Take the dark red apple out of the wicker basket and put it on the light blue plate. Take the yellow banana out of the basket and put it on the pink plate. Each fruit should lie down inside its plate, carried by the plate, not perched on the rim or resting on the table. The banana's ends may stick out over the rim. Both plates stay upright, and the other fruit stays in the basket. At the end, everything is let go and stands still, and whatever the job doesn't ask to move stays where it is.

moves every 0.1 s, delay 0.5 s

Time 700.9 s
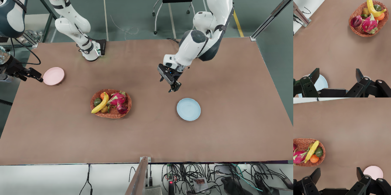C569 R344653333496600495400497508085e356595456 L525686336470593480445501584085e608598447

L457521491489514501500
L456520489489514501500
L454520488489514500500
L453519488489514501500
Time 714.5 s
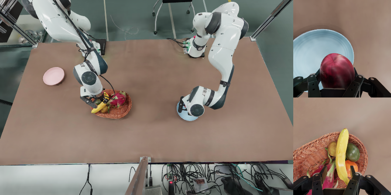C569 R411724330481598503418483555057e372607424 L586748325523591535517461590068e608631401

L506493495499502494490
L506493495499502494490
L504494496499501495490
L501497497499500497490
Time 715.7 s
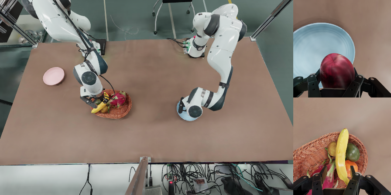C569 R411724330481598503418483555057e372607424 L589749324528589535516459590068e607633400

R499511501500501500500 L497506501
R497521502500503500500 L494514500
R496533502500503500500 L493519500
R494542502500504500500 L493523499
R494545500 L495523497
R493545500 L497521495
R494541499 L498518495
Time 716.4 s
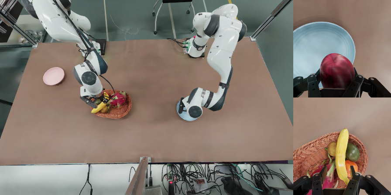C569 R411724330481598503418483555057e372607424 L590749324529589536515459590068e607634400

R495535499 L499514495
R496529500 L499512495
R496524500 L499508495
R497520500 L498505495
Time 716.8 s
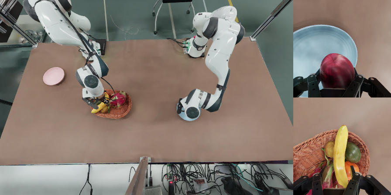C569 R410733331480598505420481557057e372609421 L588755325529588537515458589068e606636398

R497517500 L498503495
R497516500 L498503495
R497516500 L499503496
R497516500 L499503496
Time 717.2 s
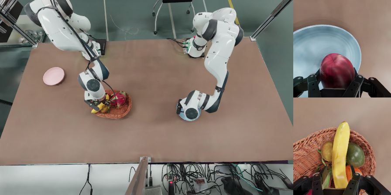C569 R408742331480598506420481557057e373612417 L588758325529588537515458589068e606639397

R498516500 L499503497
R498514500 L500502499
R499511499
R499509499
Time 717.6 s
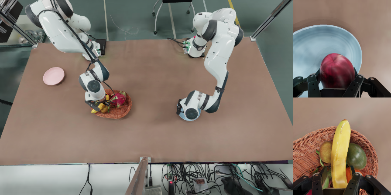C569 R408745331480598505420481557057e373613416 L588759325529588537515458589067e606639397

R499507499
R499507499498501499460
R499507499498501499460
R499507500499501500460
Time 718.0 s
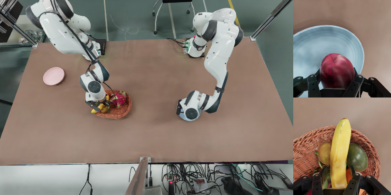C569 R407747331480598506420481557057e373614415 L588759324528589536515459590067e606639397

R500505501499500500461
R500504502500500500464
R500503502500500500464
R499503502500500500464
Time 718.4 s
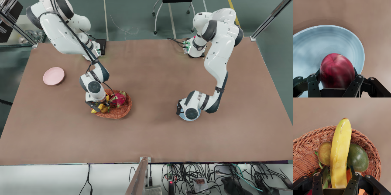C569 R407748331481598505420482557047e373614414 L588759324528589535515459590067e606639397

R499503502
R499503502
R499503502
R499503502
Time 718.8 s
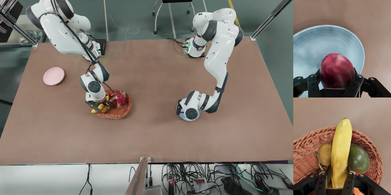C569 R407749331481598504420482558036e374614414 L588759324528589535515459590067e606639397

R499503502
R499503502
R499503502
R499503502
R499503502
R499503502
R499503502
R499503502
R499503502
R499503502
R499503502
R499503502
R499494502 L499501499500500500518
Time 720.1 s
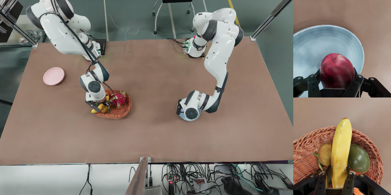C569 R407749331481598504421483558036e374614414 L588759324528589535515459590067e606639397

R499485502 L499501499500500500518
R499474502 L499501499500500500518
R499463502 L499501499500500500512
R496451504
R495442506
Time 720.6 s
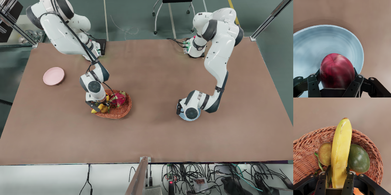C569 R407749331481598504421483558036e374614415 L588759324528589535515459590067e606639397

R493438509 L497494497
R493437511503498498490 L495487494
R486442515503496497490 L492475490
R480448518503496496490 L489465487
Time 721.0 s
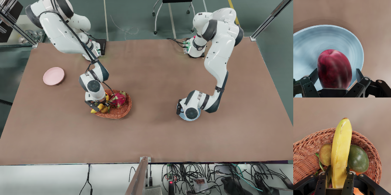C569 R407746330481598503421483559036e373613416 L588759324528589535515459590085e606639397

R469461522503495495490 L488457487
R462471526503494495490 L487454488
R457481529502493495490 L488454491
R456488529501493494490 L490455494
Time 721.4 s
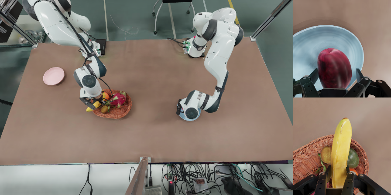C569 R405733329479598501422483560036e372608422 L588759324528589535516460590085e606639397

R457491529501493494490 L491456496503500502500
R458493529500493494490 L492457498503501502500
R458492528500493494490 L493462499503501503500
R459492527499493493490 L493467500504501503500
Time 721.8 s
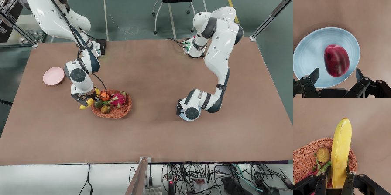C569 R396722332481598502419484556036e367603431 L585747319530590533515461591085e605637398

R459491526499493493490 L493478502504501503500
R459491526499493494490 L494488502504501503500
R460491526499493494490 L493496503504501503500
R461492526498493494490 L494498504504501503500
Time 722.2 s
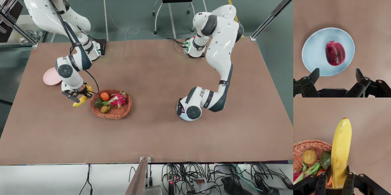C569 R382722338484599501416486552036e363599439 L584735317530590532514462592085e604634400

R462493527498493494490 L494499504504501503500
R462493527498493494490 L494499504504501503500
R462494528498493494490 L494499502504501503500
R463494528498493494490 L494500500503500503500
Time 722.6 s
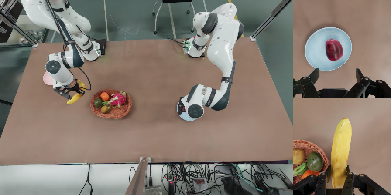C569 R368722344488599500413489547036e360596446 L584728317531590532514463592085e604633401

R464495528497493494490 L495502499502499503500
R465495529497493494490 L497503498
R465496529497493494490 L498503499
R466496530497493495490
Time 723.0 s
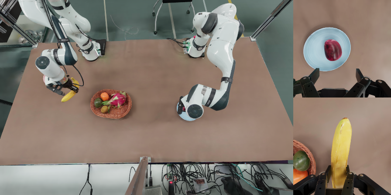C569 R355723350491600499410492543036e357595453 L584728318531589533515461591085e604633401

R466496530497494495490
R467497530497494495490
R468498530496494495490 L501498501
R469498530496493494490 L501499501
